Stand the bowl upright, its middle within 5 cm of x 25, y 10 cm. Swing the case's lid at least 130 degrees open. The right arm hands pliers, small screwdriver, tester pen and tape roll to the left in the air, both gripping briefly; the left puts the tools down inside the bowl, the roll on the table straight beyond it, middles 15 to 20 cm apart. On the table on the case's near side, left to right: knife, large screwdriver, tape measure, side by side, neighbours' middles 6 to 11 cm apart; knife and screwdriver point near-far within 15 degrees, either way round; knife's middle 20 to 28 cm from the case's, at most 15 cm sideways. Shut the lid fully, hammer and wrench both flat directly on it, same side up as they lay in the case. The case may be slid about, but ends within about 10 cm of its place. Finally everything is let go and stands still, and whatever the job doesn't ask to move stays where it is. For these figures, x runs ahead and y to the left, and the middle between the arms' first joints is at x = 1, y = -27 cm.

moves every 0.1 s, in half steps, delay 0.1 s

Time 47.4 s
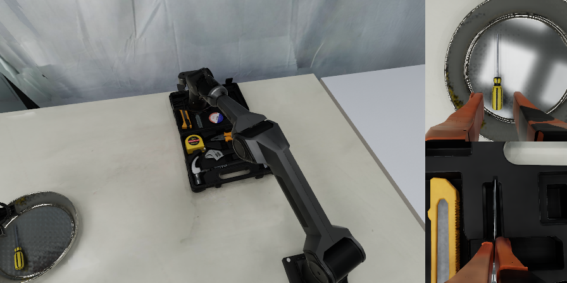C551 R489676421489593536597501526003 L382653303490598517585500552029

R496440507509500505497 L512490511504502497500
R495420509512500506497 L526482524507502495500
R488406501513500509497 L542472540513504489516
R483392494511498513497 L558466550515504483516
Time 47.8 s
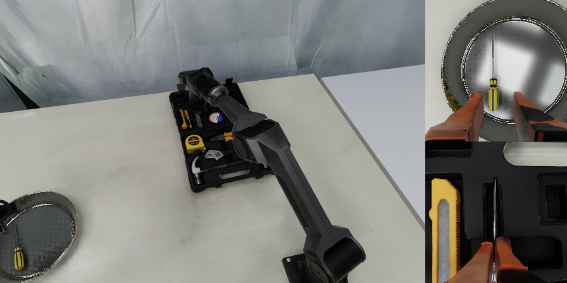C551 R489674421489592537597501526003 L384652305491598519586497552033

R478390486510496516497 L565462553517504480509
R479422485507496513497 L551472537513502484500
R472434467501494516497 L554472535513502484500
R462434451497492519497 L560470537512504481500
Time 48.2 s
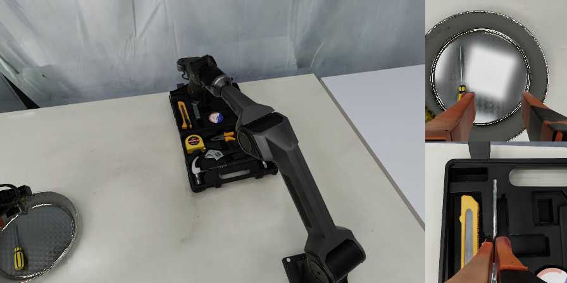C551 R487662420483590541596506527003 L392646313500596528586486549045

R453426438495490522497 L569462545515504479500
R458432451499490520497 L557470534511504483500
R456430446498490521497 L559470530511504483500
R458430438497490523497 L565468531510506480500
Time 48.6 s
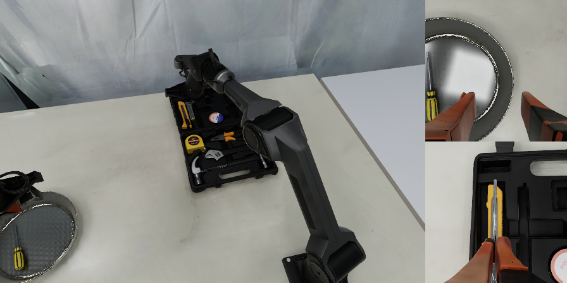C551 R483655413473589537594517529003 L401641319510593535585474545045

R458424429494490524497 L577464535512506477500
R464432443496492521497 L561472527510504480500
R467430442498492521497 L562470523510504480500
R469432434498492521497 L570468522509506478500
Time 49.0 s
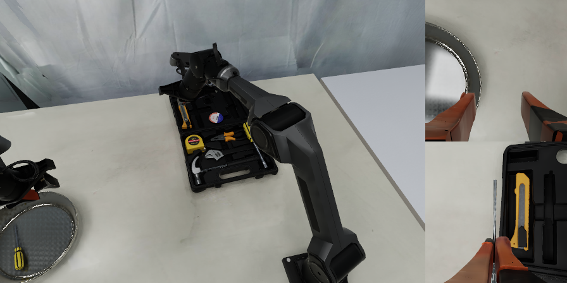C551 R478648404463587532591528531003 L411636324520589540584463541045

R468428423496492525497 L581462526511508474500
R473434439498494521497 L564470520508506480500
R474434437498494521497 L566468516508508480500
R476432429497494523497 L571466514507508477500
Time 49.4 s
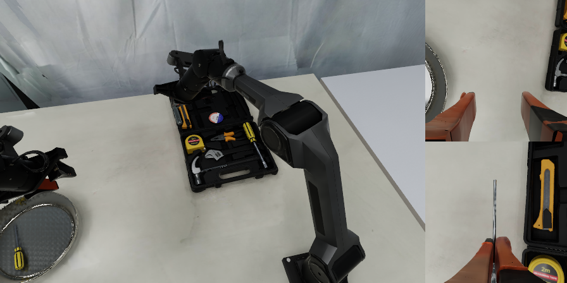C551 R474641395453584528587539531003 L421631328531584544580452536045

R477428418494494524497 L583460513509510473500
R481436436496494521497 L567470510507508477500
R483438433498496521497 L567468505507510477500
R487438426497496523497 L574466504506510476500
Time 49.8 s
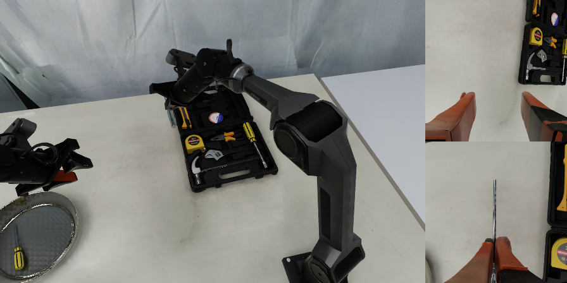C551 R472634385444579524582549530003 L432626330543577546575440530045

R488434413496496525497 L586460504507514472500
R489440434498496521497 L566468503505510478500
R493442431498498521497 L564468497505510478500
R496444424494500524497 L571466494506512476500
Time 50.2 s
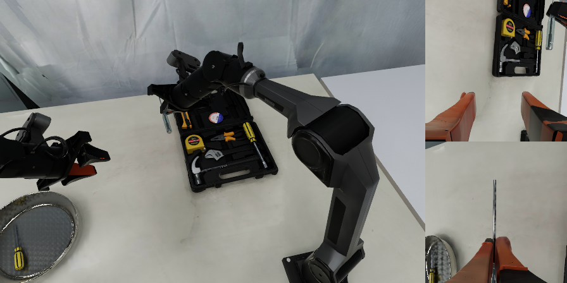C551 R471628375436574521576558529003 L443621331555569546568430523045

R503440411493500526497 L582462490505514473500
R500448430496500521497 L562468494505512478500
R503450428495500522497 L559468490505512478500
R509452421494502524497 L565466486505512478500
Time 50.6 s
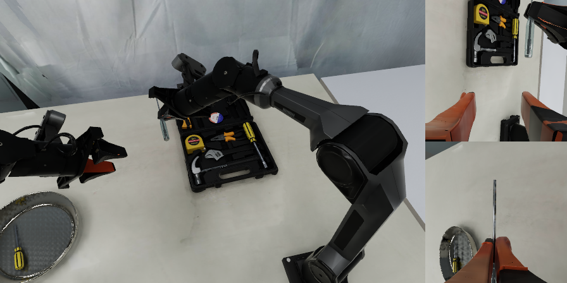C551 R472622364428567519570567524003 L454616330566560544559422518045

R514452411493502528497 L574462482505516473500
R511456431495502522497 L557470486504512479500
R512460432496502521497 L548472489503510481500
R518466435494504520497 L543474486504508484500
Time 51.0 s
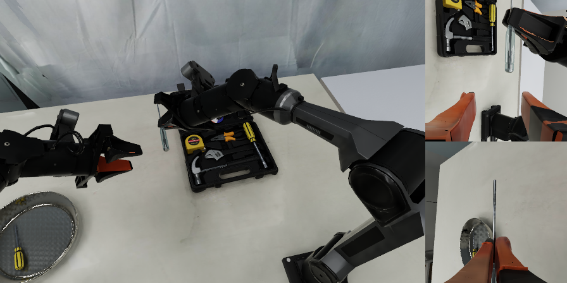C551 R474617354422559519562576518003 L464612328576551540550415513045

R520472434494504520497 L540476487504508484500
R518472439495502518497 L535478489503508486500
R513474448497500514497 L530484490501506489500
R509476460499500511497 L522490493502504492500
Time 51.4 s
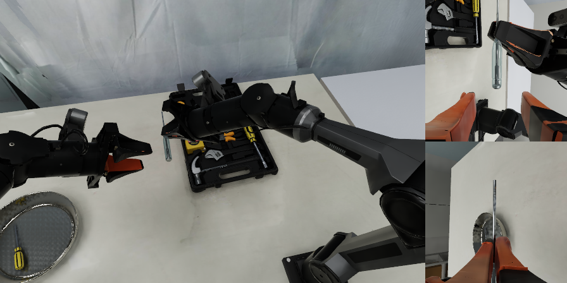C551 R477615345418554519556582513003 L470608326582544537543411510045

R508480466499500511497 L516494495
R508482468500500509497 L510496498
R507484470500500509497 L508498497
R507484470500498509497 L505498498501502498500
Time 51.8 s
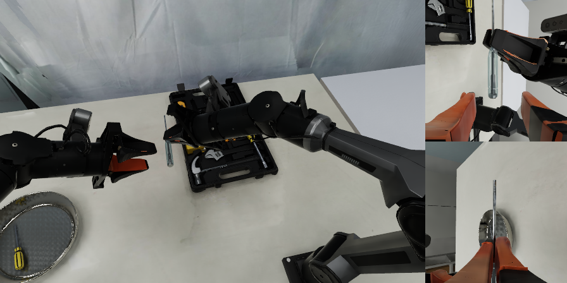C551 R479614342416551520553584510003 L472607326583542536541409510045

R508484471500498509497 L505498498
R508484471500498509497 L505498498
R507484474501498507497 L506498496
R501484480502498505497 L504500497
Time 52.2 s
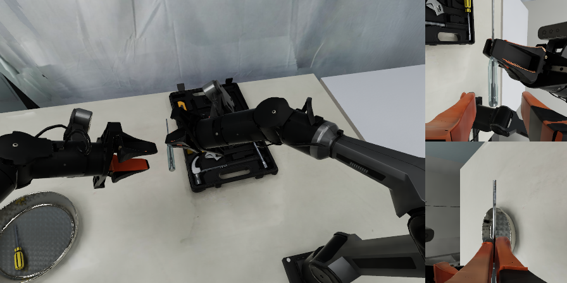C551 R480614339415549520551586508003 L472607326584541536541409509045

R499484484 L504498497
R498484486 L504500497
R501486485 L504500497
R501486485 L504500497
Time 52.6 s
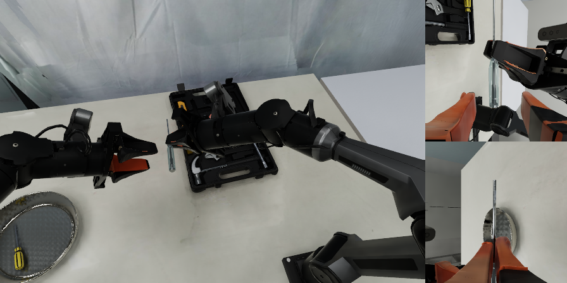C551 R480613339415548521551586508003 L472607326584541536541409509045

R499488488
R498494490
R498498495
hold
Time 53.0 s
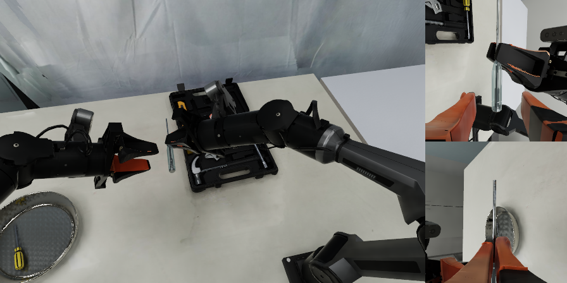C551 R480612337414547520549586510003 L473607325584541536541409509045

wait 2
L510506503
L521512504
L529518508501500498500
L530522511
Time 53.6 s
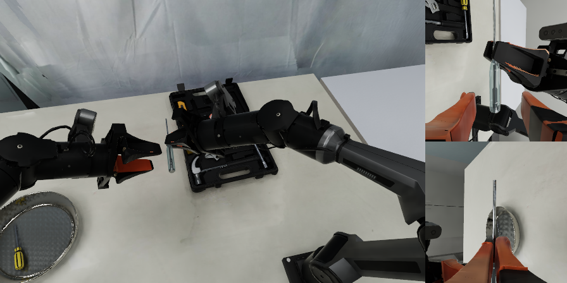C551 R480611337414547520549587509003 L475607325584540536540409507045

L527524514
L523522512
L515518510
L513516509
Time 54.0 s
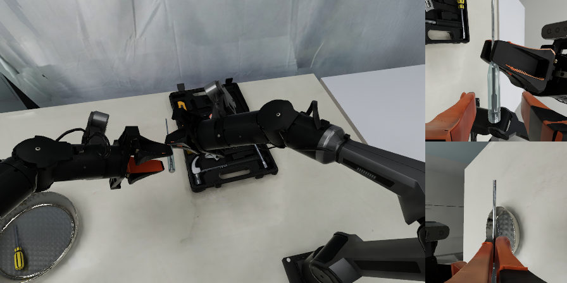C551 R480611337414547520549587509003 L479609326585539536540408507045

L513516509
L515516510
L514514512
L511512510
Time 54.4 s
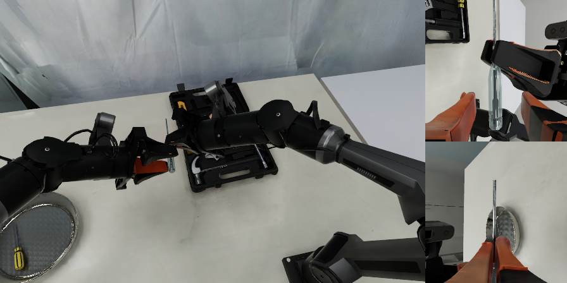C551 R480611337414547520549587509003 L482610327585540536540409507045

L509508509
L505506507
L504504506
L501504507
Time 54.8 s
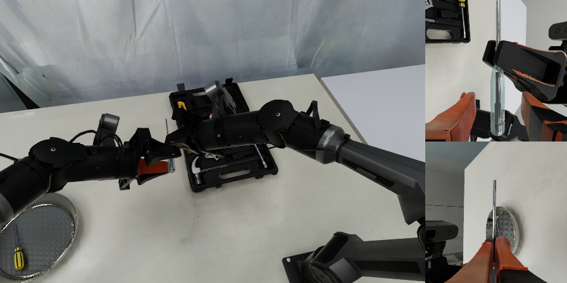C551 R480611337414547520549587509003 L483611327584540536540409508045

L502504505
L502504505
L502502505
L500500504500500500460
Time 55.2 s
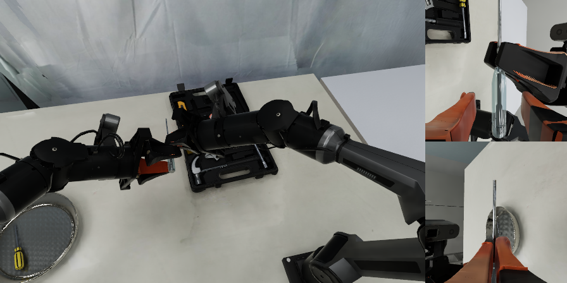C551 R480611337414547520549587510003 L483612328584540536540409508045

L501500503500500500460
L500500500500500500470
L500500500500500500488
L500500500500500500489
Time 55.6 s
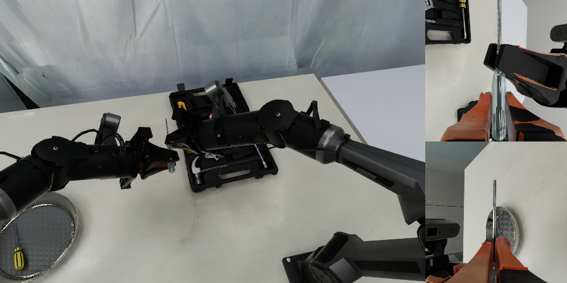C551 R480611337414547520549587510003 L483612328584540536540409508013

L500500500500500500489
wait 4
R501500498500500500526
R501500498500500500526
R503498499500500500518
R505496498
R524490497 L491494495
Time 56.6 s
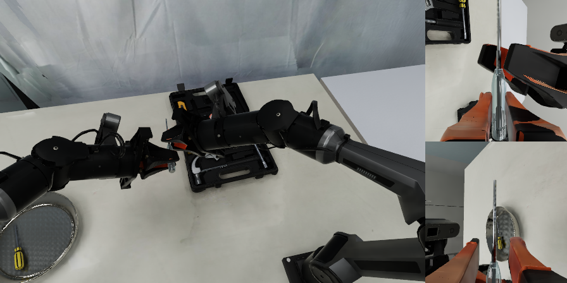C551 R480611337414547520549587510027 L483612328584540536540409508013

R540482496502500496500 L481490493
R538498526504498484536 L459496488496498507490
R527516557507498472536 L439502487494496515490
R513532579510496467522 L434518489491494522490
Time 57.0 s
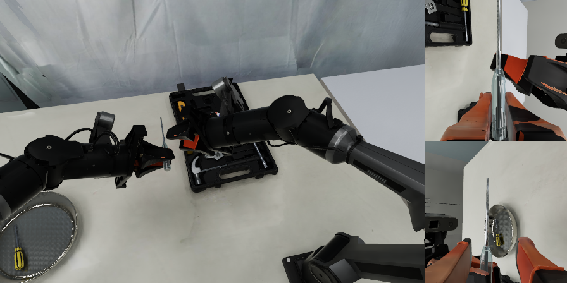C551 R485610338415549519552585512050 L479611328583541537541409509013

R506542589511498465500 L437530492488492528490
R503546589508498466500 L441536497487492529490
R507548587508500466500 L438538498489492530490
R510548586508500468500 L437536497489492530490
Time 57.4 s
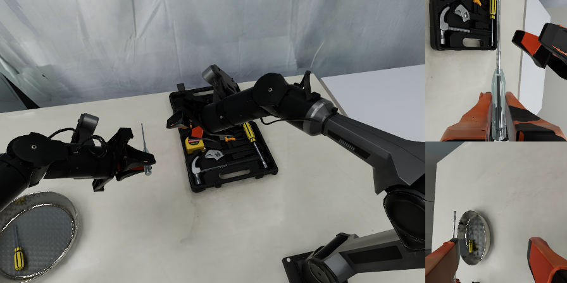C551 R485616350425563519566573518062 L469616328574555538553417517013

R513550588508500468500 L437538497489490530490
R513536567506502476500 L454526494491494522490
R515538566505502478500 L452526493491492522490
R518540570506502476500 L444530491491492522490
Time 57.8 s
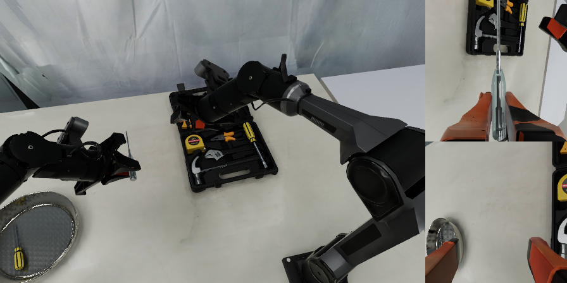C551 R486624361435574520576561522062 L461622328564567537563426525013

R521546581507502472500 L435536491489490526490
R520536566507502479500 L446530490491494522490
R523538566507502479500 L445536485488494523490
R527540570507502477500 L439542482487492525490
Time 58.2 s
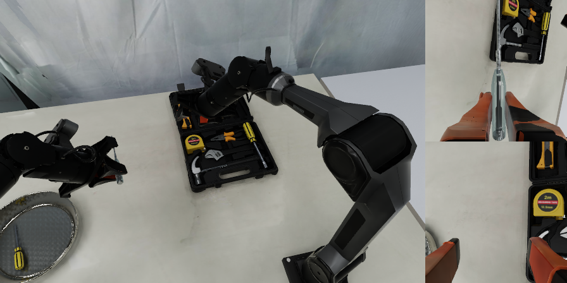C551 R488631371445581521583550524062 L453626328554575537570435530013

R531548579507504472500 L430550480485490528490
R528538564505504478500 L444540482488492523490
R531538563505504478500 L441540479488494523490
R533540567506504476500 L436546476487492525490
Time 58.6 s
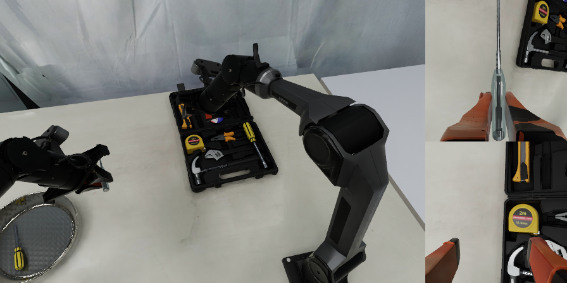C551 R492638380455587523588539526062 L444631326543583535576446537013

R538546576507504474500 L426554473485492528490
R533538562507504479500 L442542477488494523490
R536538561507504479500 L439542478488494523490
R539540565507506477500 L434548475487492525490
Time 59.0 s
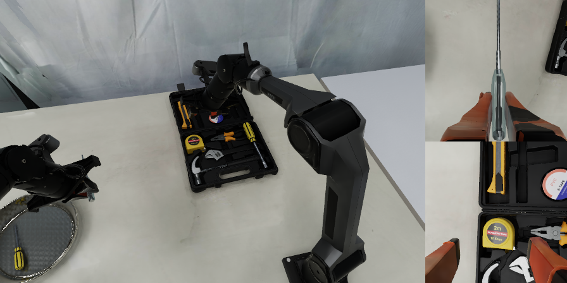C551 R496645389466591525592527528062 L434638323531590531581458542012

R544546572508506475500 L424558472485490528490
R539536560506506480500 L439546478490492524490
R541534557506504480500 L439546478491494522490
R541534557507504479500 L434550475490494524490
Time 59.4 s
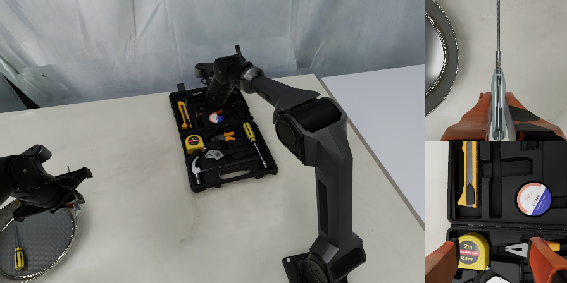C551 R500653397477594527595515528062 L425645320518595526583471547012

R545538561507506477500 L428558470488494528490
R540532550507506481500 L441546474490496524490
R531520536505506487500 L444548473491496522490
R523510530505504491500 L440552472489496521490
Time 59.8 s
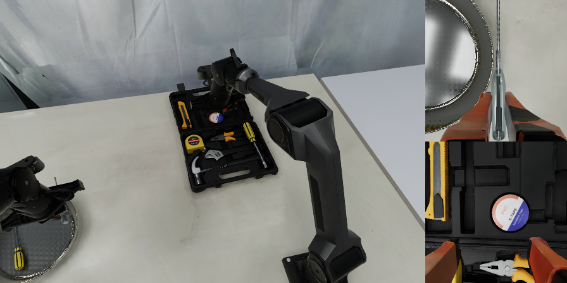C551 R505659404488595529596504528062 L416652316506597521585484550012

R518504527505504494500 L431560467487496525490
R516502522505504496500 L450544474490498520490
R514500516504504497500 L461548480494498515490
R512498515 L471556483496498512490
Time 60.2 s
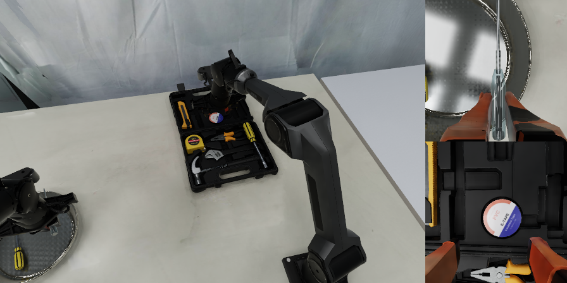C551 R507660406490595530596501528062 L408660312496599516585495552012

R511496513 L478548486495498509490
R511496513 L485546490497500505490
R511498513 L490542493
R510498512 L495544493
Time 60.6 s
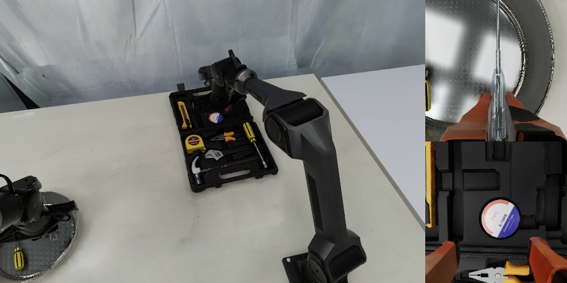C551 R507660406491595530596501528062 L405667311492599515585499552012

R505498507 L496530494
R500498504 L496526494
L496524494
L497524492
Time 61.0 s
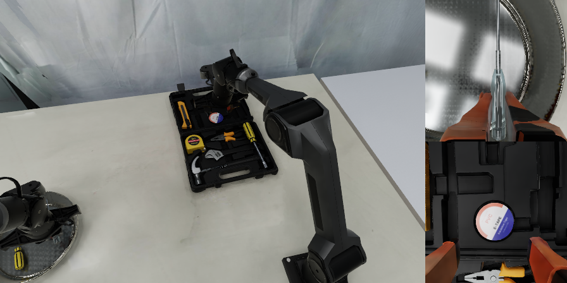C551 R508660408491595531596500526062 L405672311492599515585499552012

L497524492
L497522492
L497518492
L498516490
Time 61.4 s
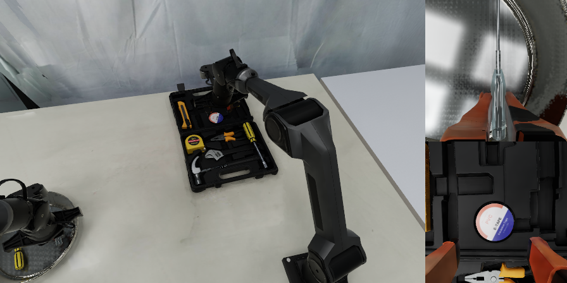C551 R508660408491595531596500526062 L405675311492599515585499552012

L498516490
L498512490
L498508490
L498506490
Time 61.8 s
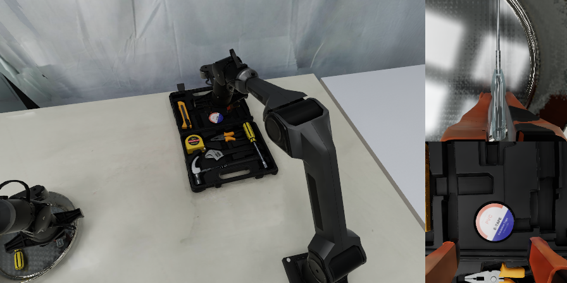C551 R508660408491595531596500526062 L405677311492598515585499552012

L498506490
L498506490
L500504491
L498502495499500502514
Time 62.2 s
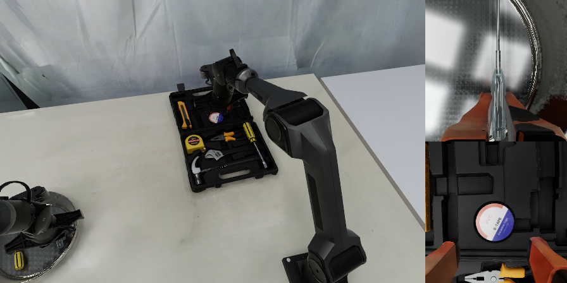C551 R508660408491595531596500526062 L405677311492599515585500552012

L499500497500500500514
L500500500500500500511
hold
hold
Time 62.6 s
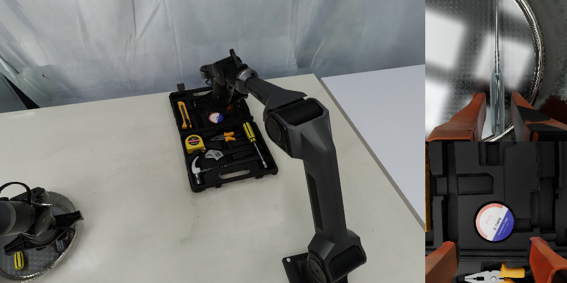C551 R508660408491595531596500526062 L404677310491599514585500552025

hold
hold
hold
hold
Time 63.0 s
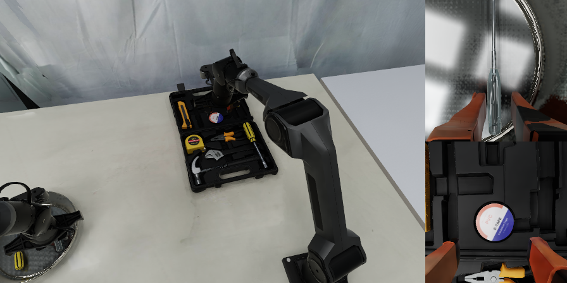C551 R508660408491595531596500526062 L404677310491599514585500552025

hold
hold
hold
R499512506 L500488500
R496520512 L500478500
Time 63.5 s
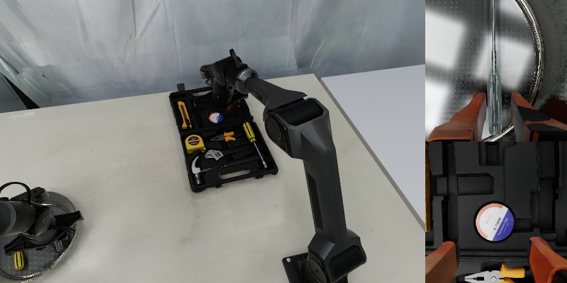C551 R508660408491595531596500526062 L404677310491599514585500552025

R493542521 L500452500
R494556529 L499430502
R496550525 L499420502
R500538518 L500426500
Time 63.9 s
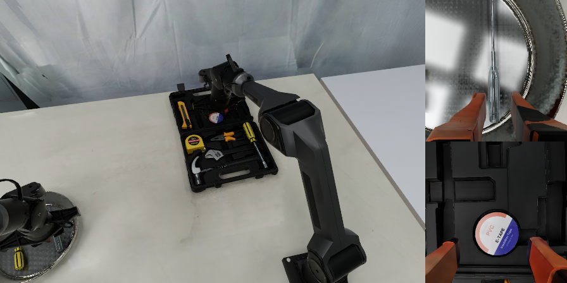C551 R507667410491595531596500527062 L404670311491598515586500552025

R503522513 L499436497
R503512511 L499450497
R504508509 L498458499
R505508507 L497464501
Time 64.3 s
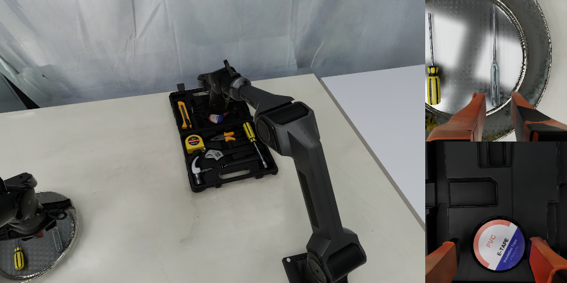C551 R506672412491595530596500527062 L405661310491599514586500552025

R506506505 L497466501
R509506505 L497470501
R509506505 L498472499
R509508505 L499474502
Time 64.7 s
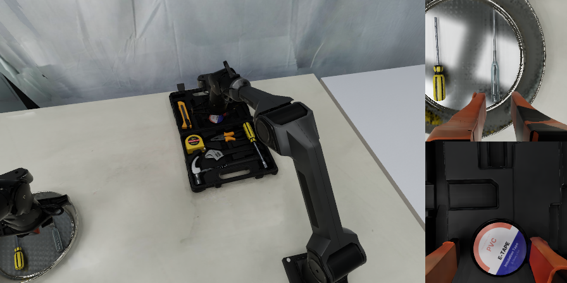C551 R506672412491595531596500527062 L404657310491599514586500552025

R510508503 L499478502
R509510500 L499482502
R510510503 L497486501
R511510501 L499488502
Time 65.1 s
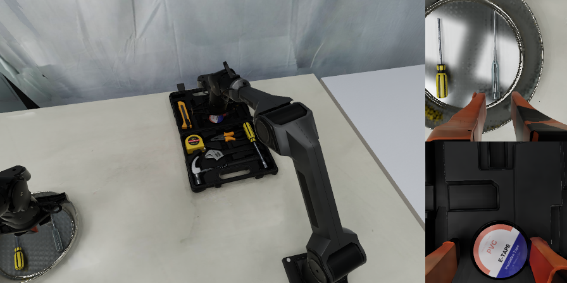C551 R505673413491595531596500527062 L404655310491599514586500552025

R512510499 L499490502
R512508499 L499490502
R512508499 L499490502
R512508499 L499492502
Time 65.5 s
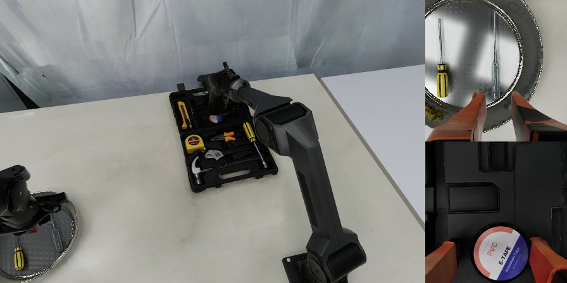C551 R505673413491594532596500527062 L404654310491599514586500552025

R510506498 L499496502
R506504496
R504504497
R504504497498502499460
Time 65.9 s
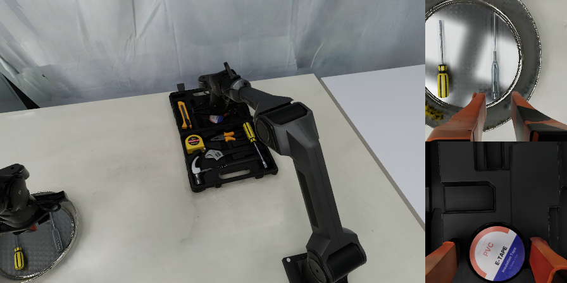C551 R506674413491594532596500527062 L404654311491599515585500552025

R504502497498502499460
R502504496498502499460
R500504496498502499460
R500502496497502501460
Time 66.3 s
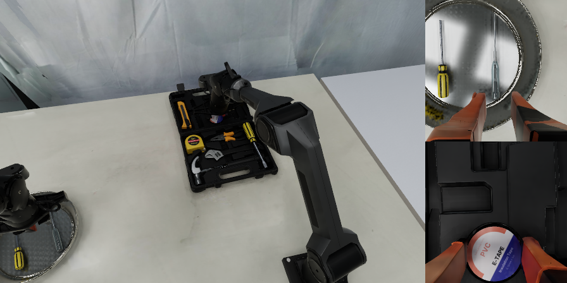C551 R507673413491594532596500526049 L404654311491599515585500552025

R500502496
R502502496
R502504496
R499502497
R499502497
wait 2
R500500500
R500496500502500501490
R499492502
R499486502
R499480502504502502490 L501500498
R497474505505500503490 L503498499501498498500
R496458507509500505490 L521484504505492489540
R495444509511500505490 L537470508509486482540
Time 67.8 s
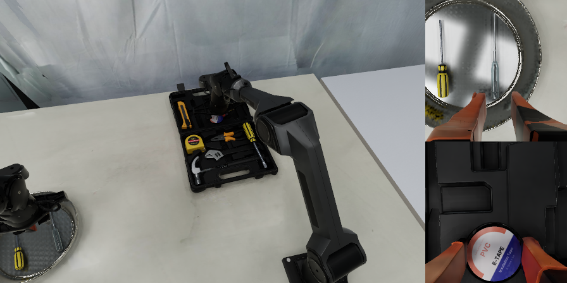C551 R507673413491594532597500526049 L405653311492599515585499553032

R493422510512500506490 L556454513515480472529
R489402512514498507490 L569446515516476465509
R469378495515496514490 L578442515517476459500
R449366481513492523490 L579440516515476458500
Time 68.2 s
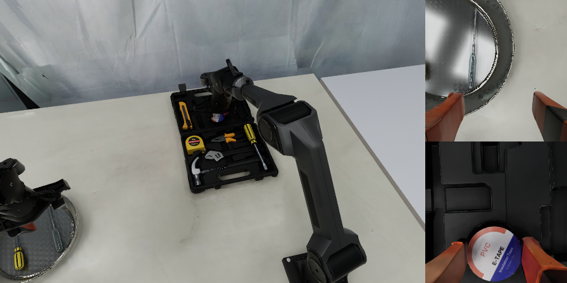C551 R507668412491594532597501524049 L412646313504597522577483561067

R435386464510490525490 L571448514513480462500
R431410451505488525490 L562454511510482467500
R430428444505486525490 L556460509509486469500
R445444458506488519490 L539472507507490479500
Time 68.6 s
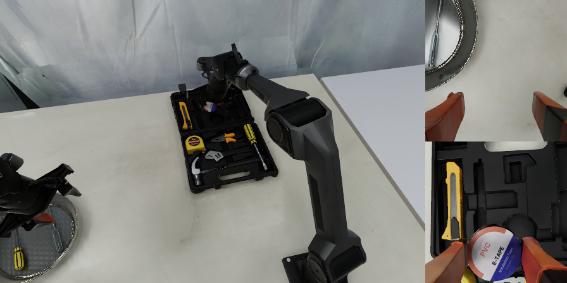C551 R500653406479592533596513523049 L423638315520593531564464568067

R448440462507488522490 L539472507507490479500
R444432460509488522490 L542470506507490477500
R442424452509488527490 L548462507507490472500
R450432465511488522490 L539470507505492478500
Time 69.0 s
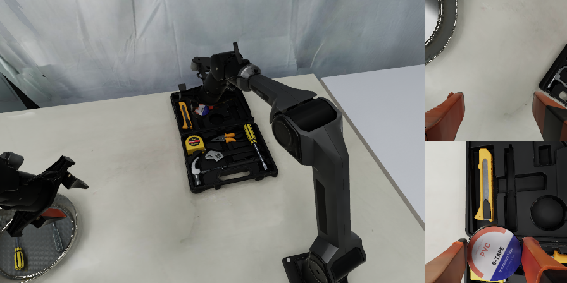C551 R494648398469591529594524524049 L429633316529588536555453570067

R450432461511488522490 L539470507505492478500
R451430455510488523490 L542468506506492476500
R447424446509490527490 L546462506507490472500
R455434461511490522490 L537470503505494478500
